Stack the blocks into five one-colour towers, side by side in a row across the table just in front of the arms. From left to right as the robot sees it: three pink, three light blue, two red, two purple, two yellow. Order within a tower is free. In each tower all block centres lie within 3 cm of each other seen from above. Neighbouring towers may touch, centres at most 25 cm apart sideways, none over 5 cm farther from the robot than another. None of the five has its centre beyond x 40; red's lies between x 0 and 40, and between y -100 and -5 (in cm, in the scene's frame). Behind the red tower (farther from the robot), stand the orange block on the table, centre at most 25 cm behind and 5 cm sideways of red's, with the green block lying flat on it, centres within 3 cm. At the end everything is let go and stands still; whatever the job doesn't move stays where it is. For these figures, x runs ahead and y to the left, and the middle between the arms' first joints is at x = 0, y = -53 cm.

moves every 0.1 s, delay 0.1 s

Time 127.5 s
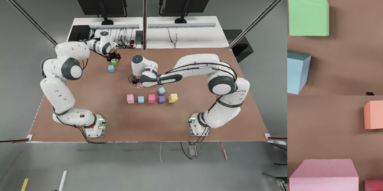C570 R490709346500600501600500500054e601612311 L417729433498600502596501529086e384616326

R461507474 L473513537497499497500
R461508475 L474513537498499497500
R461509476 L479511532498499497500
R461510476 L484510527498500497500
R461510477501499499490 L488508522498500497500
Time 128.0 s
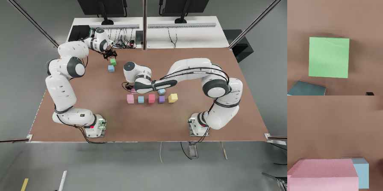C570 R478708332500600499600501502054e594616309 L404733446498600501595502532086e381625334

R465518482 L494505515498501497500
R471525488 L499503509498501497500
R476529495 L502502504498501497500
R481529500 L503501501498501497500
R484523504 L504501499497502497500
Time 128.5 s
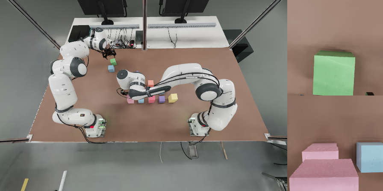C570 R469713321500600499600500503054e586622307 L401735450498600501594502533086e380630337

R487520507 L504501499497502497500
R489518508 L504501499498502497500
R490517509 L504501500498501497500
R490517509 L504501500498501497500
R490518509 L504501500498501497500
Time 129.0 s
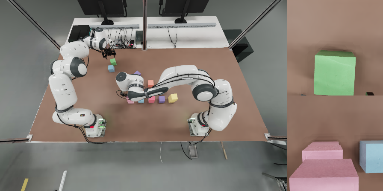C570 R467718320502600499600498503054e583625307 L401734450498600501594502533086e380630337

R490518508 L504502499498501497500
R490518508 L504502499498501497500
R491516508 L504502499498501497500
R491513508 L504502499498501497500
R492510508 L504502499498501497500
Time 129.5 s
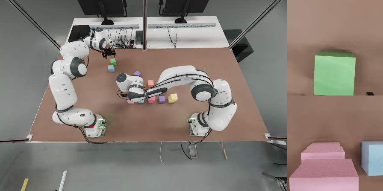C570 R467721320502600499600498503054e583626307 L401734450498600501594502533086e380630337

R492509508 L504502499498501497500
R492508508 L504501500499501497500
R492508508 L502500501
R492508508 L502500500
R492508506
